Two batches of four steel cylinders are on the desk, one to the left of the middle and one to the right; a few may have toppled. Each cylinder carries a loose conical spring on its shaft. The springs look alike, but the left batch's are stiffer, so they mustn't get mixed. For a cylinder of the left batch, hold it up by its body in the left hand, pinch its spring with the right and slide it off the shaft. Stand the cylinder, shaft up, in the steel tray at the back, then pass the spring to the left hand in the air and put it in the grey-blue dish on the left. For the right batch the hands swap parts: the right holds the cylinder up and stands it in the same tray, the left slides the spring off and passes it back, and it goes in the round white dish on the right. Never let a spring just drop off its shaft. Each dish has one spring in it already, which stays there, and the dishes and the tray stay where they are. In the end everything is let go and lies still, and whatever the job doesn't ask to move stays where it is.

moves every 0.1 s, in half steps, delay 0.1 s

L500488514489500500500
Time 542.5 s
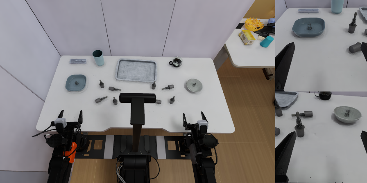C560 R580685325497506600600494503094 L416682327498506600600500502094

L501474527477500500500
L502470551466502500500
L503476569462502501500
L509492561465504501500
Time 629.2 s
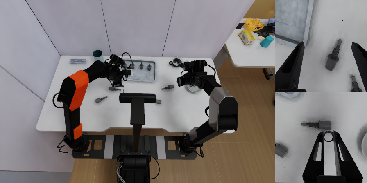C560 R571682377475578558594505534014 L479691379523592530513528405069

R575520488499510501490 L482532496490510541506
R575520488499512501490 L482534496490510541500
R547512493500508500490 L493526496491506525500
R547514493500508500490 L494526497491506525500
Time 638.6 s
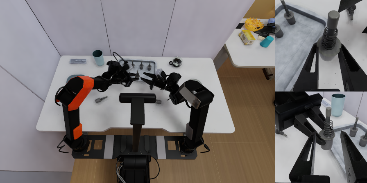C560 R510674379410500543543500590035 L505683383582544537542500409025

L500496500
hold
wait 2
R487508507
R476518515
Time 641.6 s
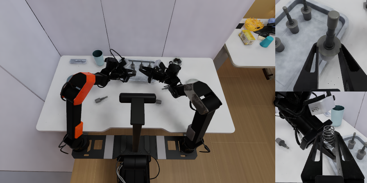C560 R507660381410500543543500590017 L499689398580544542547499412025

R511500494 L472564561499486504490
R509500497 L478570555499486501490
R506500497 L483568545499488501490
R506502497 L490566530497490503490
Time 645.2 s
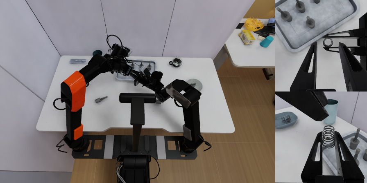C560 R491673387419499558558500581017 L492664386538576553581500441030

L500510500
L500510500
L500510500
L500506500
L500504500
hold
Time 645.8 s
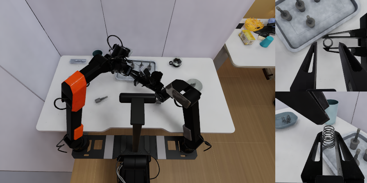C560 R491673387419499558558500581017 L492665386537576553581501441030

hold
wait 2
L507514504
L513526510
L510532510500500500494
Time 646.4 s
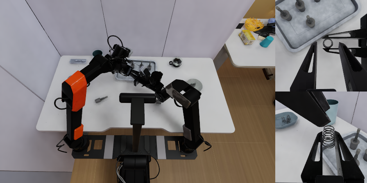C560 R491673387419499558558500581017 L493667387538576553581501442030

L506532506499500501494
L501518501499500501479
L500504503500500500482
L501498501501500499492
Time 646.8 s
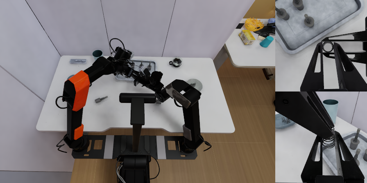C560 R491673387419499558558500581017 L493671387536577552581501442015

L501498501501500499493
L501498501501500499493
L501498501501500499493
R500500500500500500515
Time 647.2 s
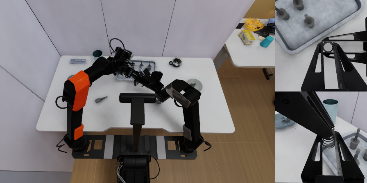C560 R491673387419499558558500581017 L493671387536577552581501442014

R500500500500500500515
R500498500500500500511
hold
hold
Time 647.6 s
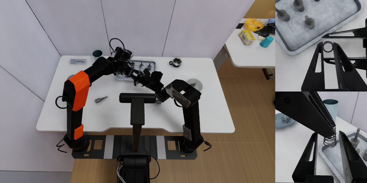C560 R491673387419499558558500581030 L493671388537576553581501442014

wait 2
R517502489 L496492499
R534502475 L492484500
R541508471493500487500 L476482501
R540510475489498474500 L463484502
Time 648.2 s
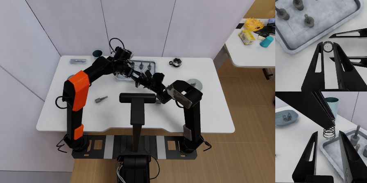C560 R495675384419504558558499582030 L493670387538577552581500441014

R536510476488498467508 L436492504501494501490
R534508481486498466508 L419496503503490500490
R520502489492498480500 L441494502503492500490
R518500490493500482505 L442494501503492500490
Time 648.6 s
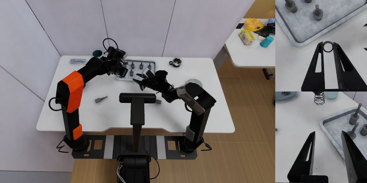C560 R501677379420525555555495583038 L482671387534578552583501444014

R523512486490498473505 L434502501503492500490
R517510489492498480500 L439504501501492501490
R517500492493500482500 L436504501503490500490
R524512488489498472500 L431506501504492499490
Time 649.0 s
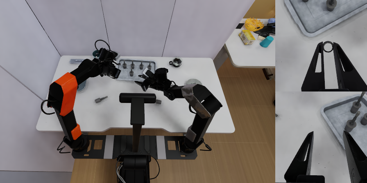C560 R504680377425541551553491585042 L473673387533577554585501447014

R517508489490498479500 L441504499501492501490
R517502492493500479508 L436502501503490503490
R521512488490498470508 L431506503504492501490
R514508489492498480505 L441506502503492500490
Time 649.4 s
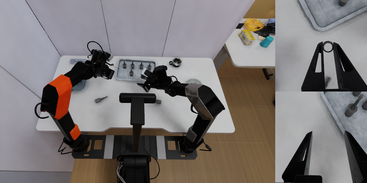C560 R508684374434559546549488586049 L462675386530578555587502450014

R513504490492498480505 L436506501503490500490
R520514483489498472505 L429508499504492501490
R513508487492498480500 L441508499503490503490
R511510489492496480505 L439506501501490501490
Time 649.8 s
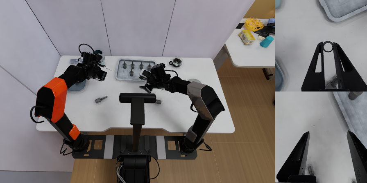C560 R511685371443571542546486587055 L451678386526578557589503455014

R520518486489496472500 L431508501501492501490
R514512489490498479500 L438508502501490501490
R513510490490498479500 L436508501504490501490
R520516486489498472500 L431510501504492501490
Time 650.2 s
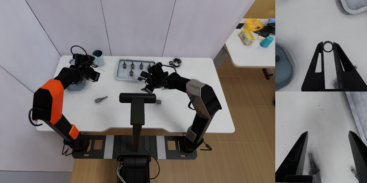C560 R515688369455582535543485589059 L441680386525577558590503457014

R511514489492498477500 L441508499501490501490
R511514489492496477508 L438508499501490501490
R519516485489496472508 L429510499503492503490
R514512489490498479505 L439510501501490501490
